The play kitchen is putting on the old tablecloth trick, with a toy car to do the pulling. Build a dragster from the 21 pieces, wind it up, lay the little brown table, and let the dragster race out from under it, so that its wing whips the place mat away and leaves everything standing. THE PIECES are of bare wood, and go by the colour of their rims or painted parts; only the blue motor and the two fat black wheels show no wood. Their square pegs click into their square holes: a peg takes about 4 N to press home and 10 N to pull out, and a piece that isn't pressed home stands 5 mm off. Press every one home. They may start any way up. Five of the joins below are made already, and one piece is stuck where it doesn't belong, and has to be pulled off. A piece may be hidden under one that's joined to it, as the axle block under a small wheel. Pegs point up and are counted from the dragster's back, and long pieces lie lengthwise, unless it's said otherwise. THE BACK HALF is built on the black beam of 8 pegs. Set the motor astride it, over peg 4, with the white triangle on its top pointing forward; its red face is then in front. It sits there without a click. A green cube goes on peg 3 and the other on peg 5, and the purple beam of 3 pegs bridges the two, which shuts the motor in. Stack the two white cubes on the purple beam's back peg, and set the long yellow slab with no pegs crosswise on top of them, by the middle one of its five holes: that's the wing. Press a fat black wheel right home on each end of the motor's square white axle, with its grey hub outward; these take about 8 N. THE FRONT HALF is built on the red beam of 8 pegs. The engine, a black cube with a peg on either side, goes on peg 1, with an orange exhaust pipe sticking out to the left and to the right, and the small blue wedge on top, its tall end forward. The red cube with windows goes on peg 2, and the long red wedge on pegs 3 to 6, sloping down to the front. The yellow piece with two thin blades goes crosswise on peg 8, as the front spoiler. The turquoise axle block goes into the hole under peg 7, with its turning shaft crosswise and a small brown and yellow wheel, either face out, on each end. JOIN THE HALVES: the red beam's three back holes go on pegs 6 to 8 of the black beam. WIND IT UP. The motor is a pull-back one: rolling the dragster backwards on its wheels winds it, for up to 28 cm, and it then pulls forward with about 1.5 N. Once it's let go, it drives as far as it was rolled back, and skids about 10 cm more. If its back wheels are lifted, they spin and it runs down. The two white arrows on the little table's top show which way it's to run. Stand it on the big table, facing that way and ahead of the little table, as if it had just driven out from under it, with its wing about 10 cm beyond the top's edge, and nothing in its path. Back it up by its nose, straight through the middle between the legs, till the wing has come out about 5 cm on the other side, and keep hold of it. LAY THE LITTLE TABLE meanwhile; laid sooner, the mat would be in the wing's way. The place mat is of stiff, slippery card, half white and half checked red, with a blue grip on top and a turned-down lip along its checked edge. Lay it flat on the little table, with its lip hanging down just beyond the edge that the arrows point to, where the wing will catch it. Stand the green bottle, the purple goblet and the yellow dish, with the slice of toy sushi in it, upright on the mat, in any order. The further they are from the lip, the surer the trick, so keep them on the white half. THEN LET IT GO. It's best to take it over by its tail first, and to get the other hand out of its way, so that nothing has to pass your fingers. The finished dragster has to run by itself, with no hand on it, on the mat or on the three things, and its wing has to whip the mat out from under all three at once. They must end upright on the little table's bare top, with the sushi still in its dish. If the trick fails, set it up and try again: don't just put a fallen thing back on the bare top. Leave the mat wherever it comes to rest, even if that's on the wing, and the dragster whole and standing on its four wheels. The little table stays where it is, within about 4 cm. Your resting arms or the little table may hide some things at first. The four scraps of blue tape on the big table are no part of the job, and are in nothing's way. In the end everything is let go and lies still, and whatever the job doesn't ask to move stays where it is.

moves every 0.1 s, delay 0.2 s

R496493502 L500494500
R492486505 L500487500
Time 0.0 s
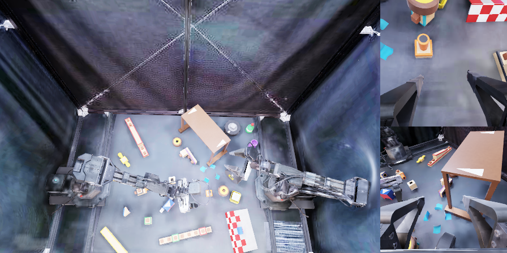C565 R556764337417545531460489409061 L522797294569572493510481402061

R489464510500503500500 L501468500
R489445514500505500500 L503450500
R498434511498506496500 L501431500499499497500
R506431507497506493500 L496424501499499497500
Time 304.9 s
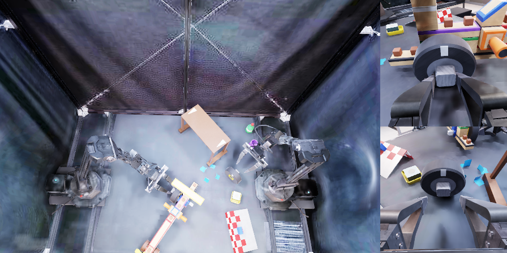C565 R577794336436554445567503426052 L489799304580523444443499418026

hold
R498502498
R496503496
R492506493
R488509491500500501500
R488509491
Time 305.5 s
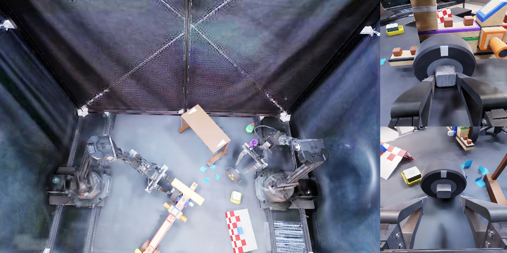C565 R575795335436553444567502426052 L489799304580523444443499418026

R491508492
R495505495
R498503498
hold
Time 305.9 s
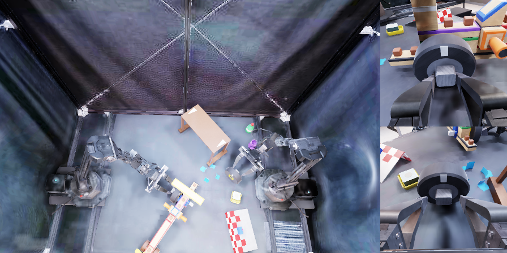C565 R572797332436552444567503426052 L489799304580523444443499418026

hold
hold
hold
R500501500500500500460
R500500500500500500460
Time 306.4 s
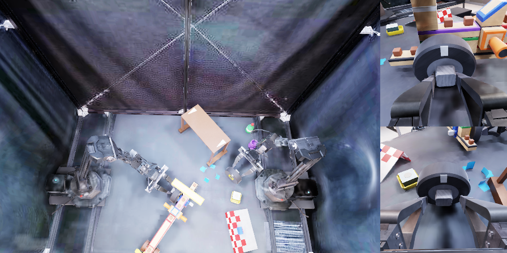C565 R572797332436552444567503426052 L489799304580523444443499418026

R500500500500500500474
R500500500500500500487
R500500500500500500487
R500500500500500500487
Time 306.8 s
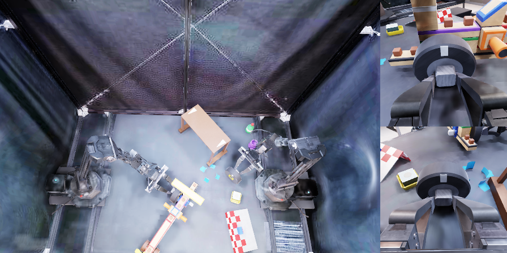C565 R572798332436552444567503426026 L489799304580523444443499418026

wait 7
R500496500
R500492500
R499481500
R497472500502500501490
R489465500508499502490
R481462501514498503490
R465457503519499504490
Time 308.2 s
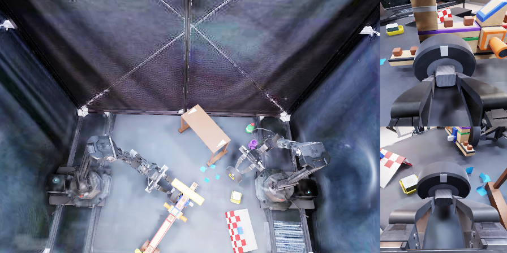C565 R571791331435553445567504425026 L489799304580523444443499418026

R453453507522502505490
R442448507520506508490
R437443507517510511490
R436439504511514513490
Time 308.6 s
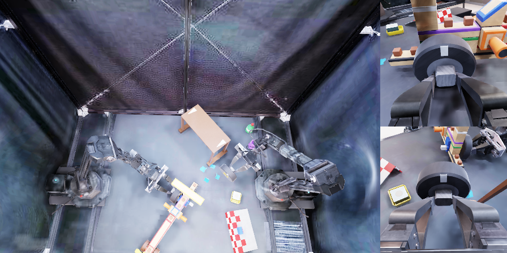C565 R558776330433562459566524429026 L489799304580523444443499418026

R437436501507516515490
R439433497501518517490
R441430493497519518490
R445428488491521519490
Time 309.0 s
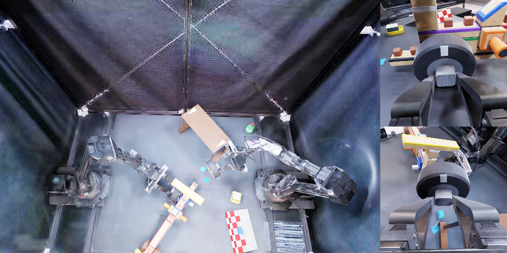C565 R540761329422557475552537423026 L489799304580523444443499418026

R448427484486522519490
R457433481480522518490
R464440478477522517490
R474454475472524514490
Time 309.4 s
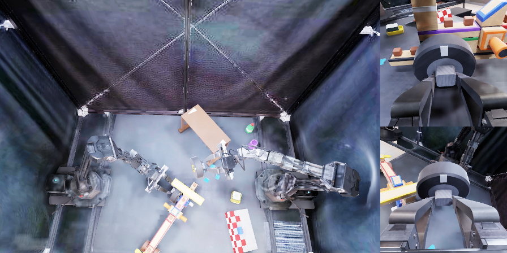C565 R523742322409540490525534409026 L489799304580523444443499418026

R480463470468526511490
R492481466467526507490
R500493465469525504490
R512508464473524501490
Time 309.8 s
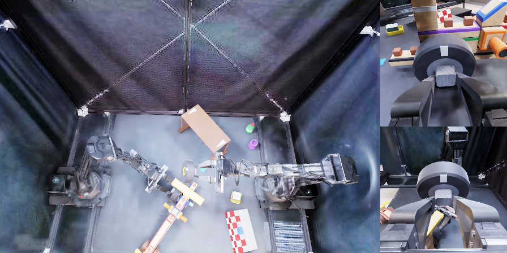C565 R515731311404527506494501400026 L489799304580523444443499418026

R520517462476524499490
R531525460481523497490
R539530460485522496490
R543532463492519496490
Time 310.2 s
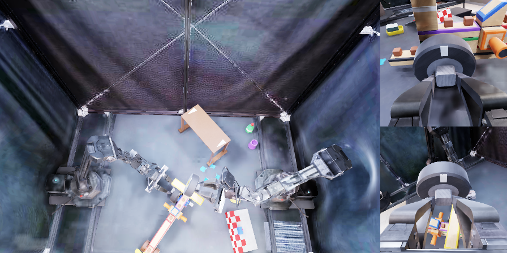C565 R521739297409535523465468412026 L489799304580523444443499418026

R544534465497516495490
R532543472505509493490
R519552478511503491490
R506562486515498488490
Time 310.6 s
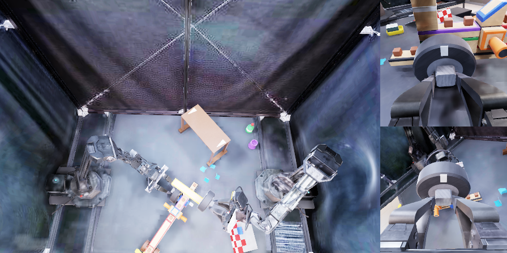C565 R536753283419546537445464425026 L489799304580523444443499418026

R499568489517496486490
R494567491515495486490
R492564493513495487490
R484546501508496492490
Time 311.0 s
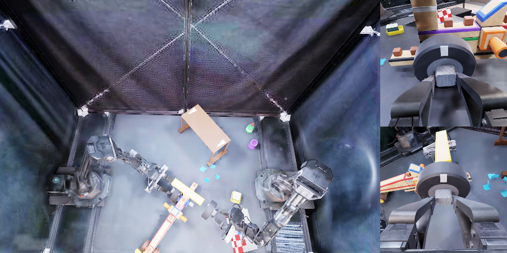C565 R539777277427552544442488419026 L489799304580523444443499418026

R476531509505498496490
R471516515
R470507515
R475501510499500504490
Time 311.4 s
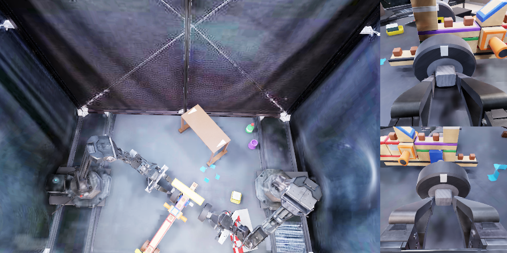C565 R536795278432556547446505416026 L489799304580523444443499418026

R480497506499500504490
R486495503499500503490
R490495502499501503490
R491495501498501503490
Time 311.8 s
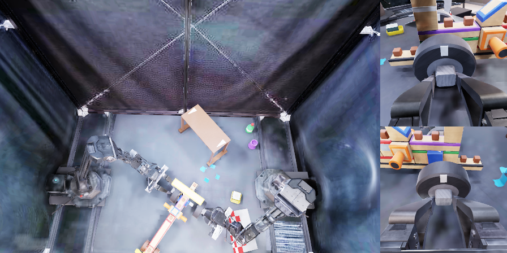C565 R530797281431556547447505416026 L489799304580523444443499418026

R492494501499501503490
R492495501499501503490
R493495501499501502490
R493494501499501502490
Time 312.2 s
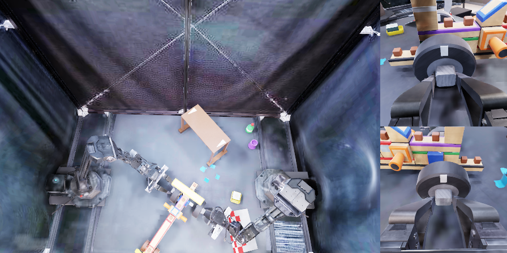C565 R530797282431556547447505415026 L489799304580523444443499418026

R493494501499501502490
R493494501498502503490
R493494501498502503490
R494495501
R496496500
R497496498
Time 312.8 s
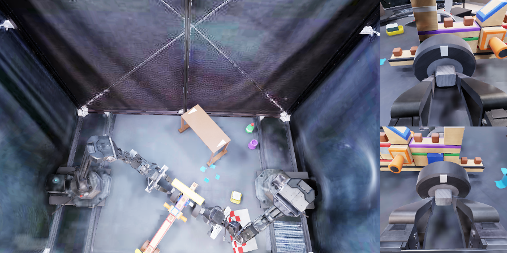C565 R529797282431556547446503416026 L489799304580523444443499418026

R498497499
R499498499
hold
hold
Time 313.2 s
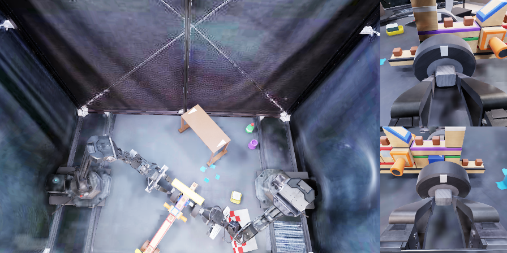C565 R528796282431555547445502416026 L489799304580523444443499418026

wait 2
R498500500
R496501500500500499490
R496501501
R496502503
R498502503
R499502502
R500502502
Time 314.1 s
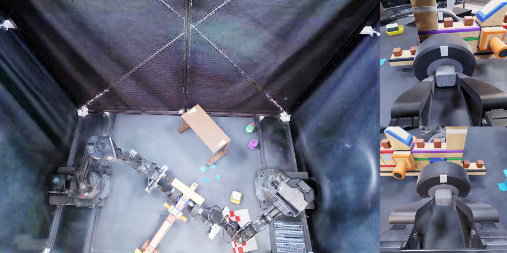C565 R527796282431555547445502416026 L489799304580523444443499418026

hold
R499502501
R498502502
R498502502
R498500502
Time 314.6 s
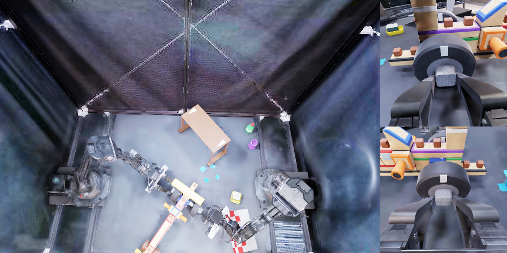C565 R526796282431555547445502416026 L489799304580523444443499418026

R498500501
R498500501
R497500502
R497500502
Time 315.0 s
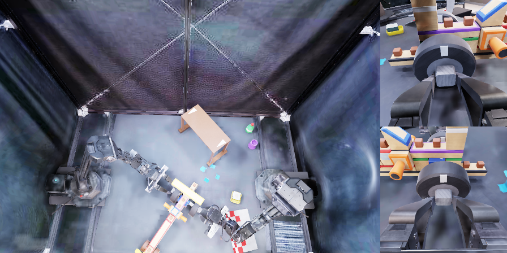C565 R526797283431555547445503416026 L489799304580523444443499418026

R496500502
R496500502
R497499501
R498499501
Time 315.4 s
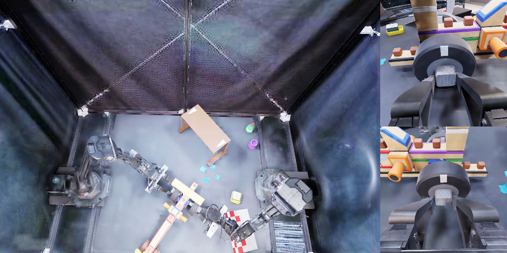C565 R525797283431556547445503416026 L489799304580523444443499418026

R498499501
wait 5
R498499504
R496499508
R494499510
R494499512
R495499512
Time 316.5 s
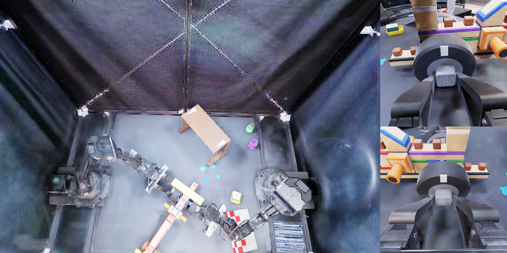C565 R524797284431556546446502416026 L489799304580523444443499418026

R496499514501502501490
R498499515
R498499517502502501490
R497499521502503501490
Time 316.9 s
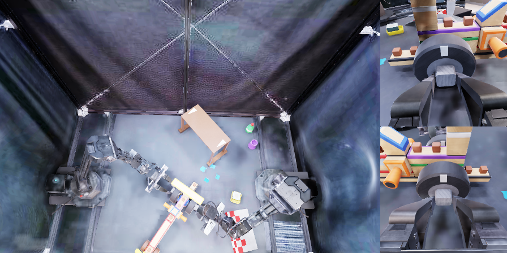C565 R522797286431556546446502416026 L489799304580523444443499418026

R496499524501504501490
R495498526501505501490 L501500498
R494498528502505501490 L501500498
R494497531502506502490 L501501497
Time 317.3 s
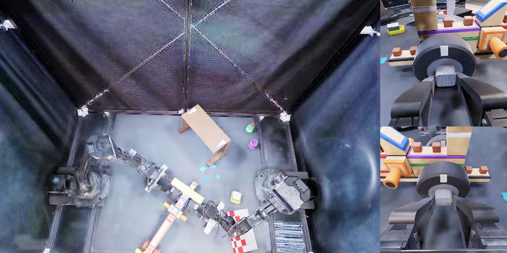C565 R522797287430555545447502415026 L488799304580523445444498417026

R493497534502506502490 L502501496
R493497536502506502490 L503500496
R500500500500500500490 L502501495
R500500500 L503500495
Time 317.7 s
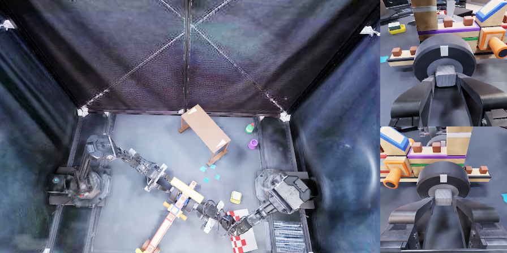C565 R521798288429554545448502414026 L488799305581523445444498417026

R499500503 L503500495
R499499503 L503500495
R499499503 L503500495
R499499503500500500514 L502500497500500500514
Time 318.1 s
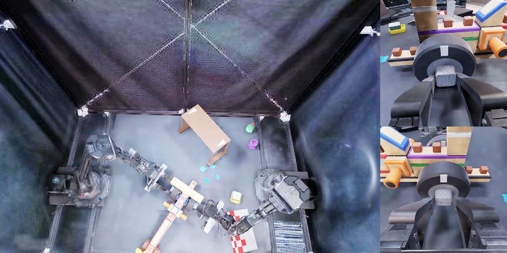C565 R521798288429554545448502415026 L488799305581523445444498417026

R500499502500500500514 L501500499500500500514
R500500502500500500510 L500500499500500500510
R502500498
R506497494
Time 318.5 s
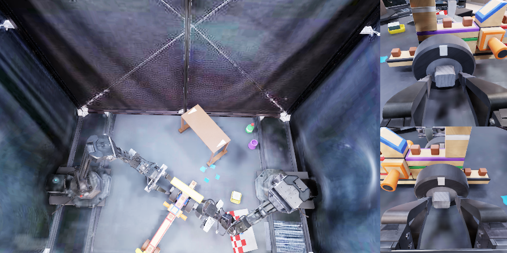C565 R521797289429554546447502415038 L488799305580523445444498417038

R510494491
R514487482497496502520
R516483474494493503520
R513478460487485506512 L500499501
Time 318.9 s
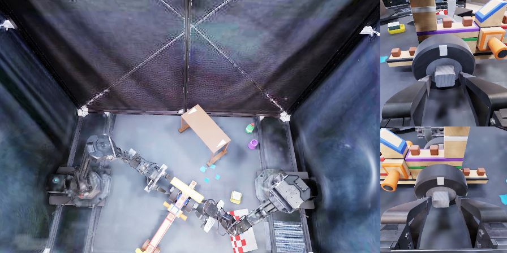C565 R522796288429554545447502415042 L488799305580523445444498417038

R509477450481479508500
R511474441476473508500 L494497505
R516473436475469506500 L488496508
R528474433476466502500 L482492510505500499520
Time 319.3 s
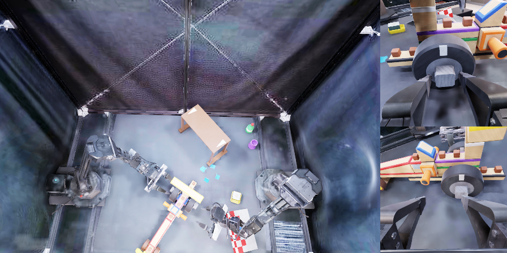C565 R525788275419553523463482409058 L488799305580523445444498417038

R537476432479465499500 L479488510509499499520
R549479435482465494500 L484485505519500498512
R558484439485464491500 L489485502528499498500
R563491451490467488500 L498484505537498497500
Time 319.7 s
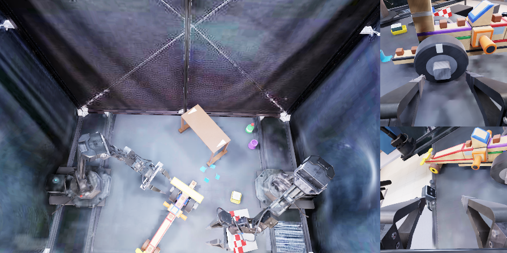C565 R534777252419550469502451413058 L481795308581527448444508417057

R564499461496469487500 L504483507542498497500
R575511474503469482500 L509478516544496498500
R586520483510467479500 L511474523546494499500
R579529502518474478500 L512468527544492502500
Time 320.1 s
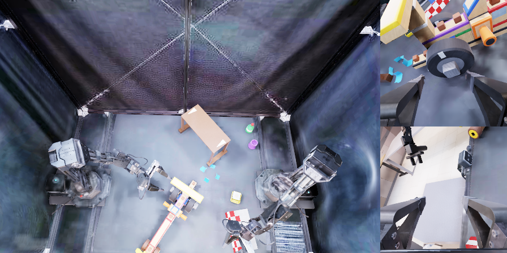C565 R551774240441555441522440423058 L482790310584542465447545428058

R566534517525480480500 L513462528541492504500
R543537536532489486500 L510460522536492508500
R528534546535494491500 L507463517532493511500
R513520531523497497500 L505474509519495508500
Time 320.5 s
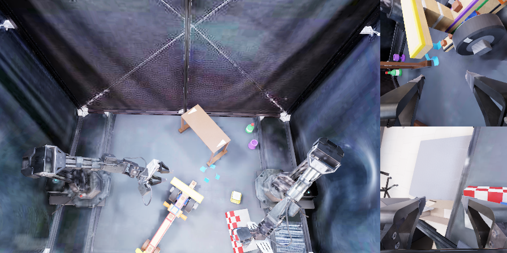C565 R574781242474578443528450418058 L484780318584554498450577460058

R501513532523501501500 L502476501519498511500
R492511539526505504500 L499474497521500516500
R488511538525506505500 L492475480520504524500
R487509530520505506500 L487477468517507529500
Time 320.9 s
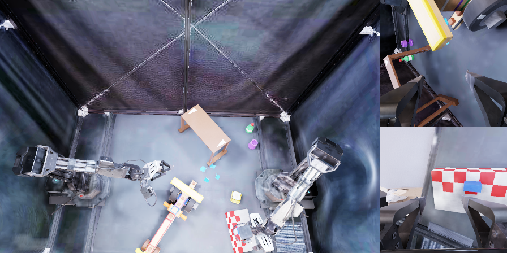C565 R576788257476594475525481405058 L484770322574564522438577485058

R492507516512502504500 L480481453514514533500
R498506506507500501500 L475485444512519537500
R502505500503499500500 L470489436510524538500
R503504499 L467489432508527538500
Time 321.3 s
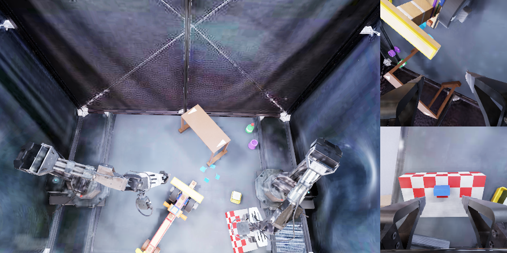C565 R572789264469595492520498402058 L477763311553580528415553508058

R503503498 L477497436506525532500
R503504498 L487505442504523526500
R504504498 L512523454502515517500
R503502499 L531536461501510509500
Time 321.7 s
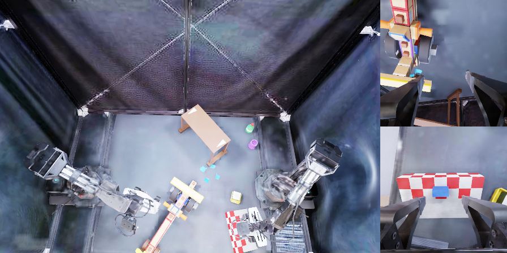C565 R572790264469595493521499402058 L467760290523594524409512540058

R502501500 L543545468501505504500
L546548471501503502500
L537539478
L527530485500502500500
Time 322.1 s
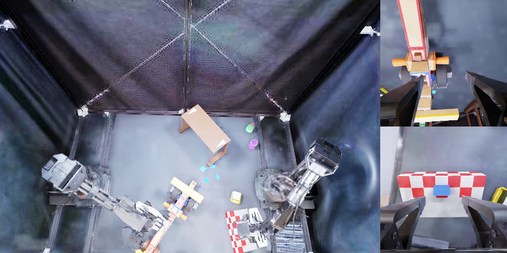C565 R573790264469595493521500402058 L477772277514596524414500551058

L516515492
L510505496
L506499498
L505499499
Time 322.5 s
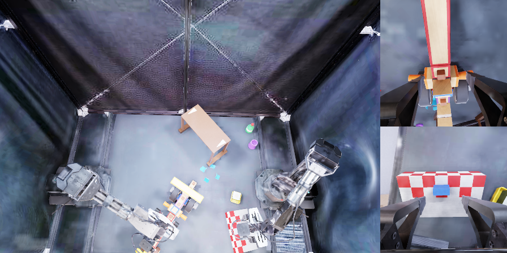C565 R573790264469595493521500402058 L484782273514596523415500553058

L504498499
L504498499
L503498500
L502499500
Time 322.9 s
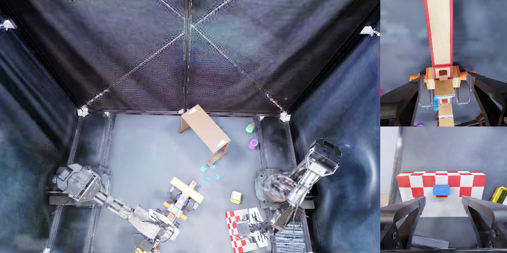C565 R573790264469595493521500402058 L485782272514596523415500553058

hold
hold
hold
hold
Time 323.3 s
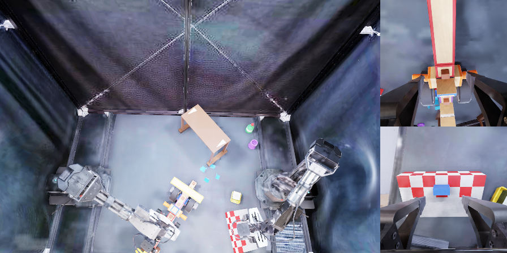C565 R573790264469595493521500402058 L485782272515596523415500553058

L500502501
L501505501
L502513503
L502519505
L501525508
L501528510
L501528510
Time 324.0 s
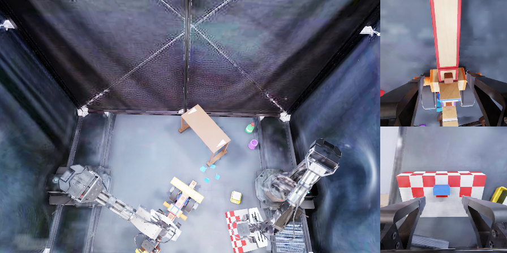C565 R573790264469595493521500402058 L486786272516596523416501553058

L501527510
L500522508
L499517507
L498511505
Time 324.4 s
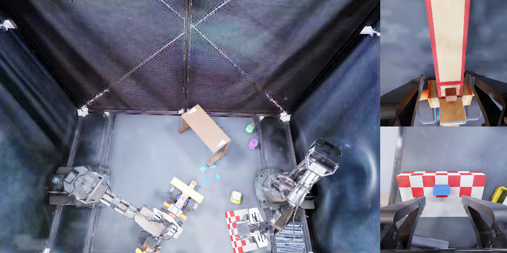C565 R573790264469595493521500402058 L488795275516596523416501554058

L497507504
L497505503
L496504503
L497503502
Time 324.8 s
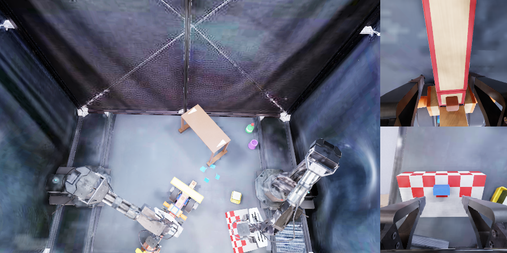C565 R573790264469595493521500402058 L488797275516596523416501554058

L499502502
L499501501500499501460
L499500501500499501460
L500500500500499500474
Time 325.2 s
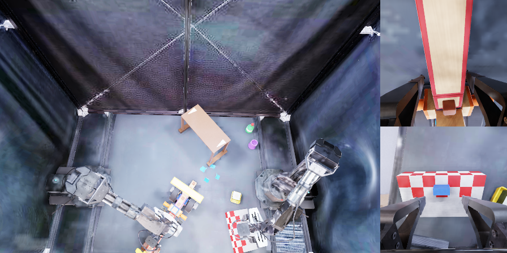C565 R573790264469595493521500402058 L488798276515596523415500553051

L501499499499500500488
L501499499500500500488
L500499500500500500488
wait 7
L501497500
L500495500
L501488500
L502481500
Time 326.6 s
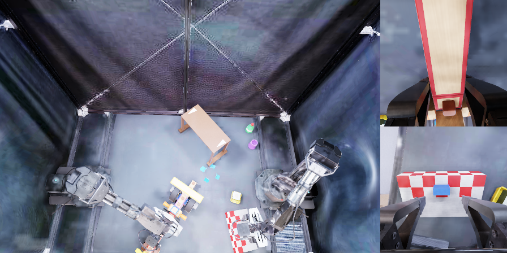C565 R573790264469595493521500402058 L487798276514596523415500553031

L504478506
L506475512499502497490
L508476526499505496490
L508479537499506495490
